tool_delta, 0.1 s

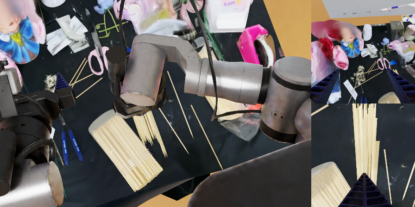R -38 978 189, -10 99 -4, 93 11 34, 1. L -244 765 211, -15 58 80, 98 -3 21, 103. Camera 1009, 0 98 21, 100 0 0

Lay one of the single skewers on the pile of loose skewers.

R501496503500500500499
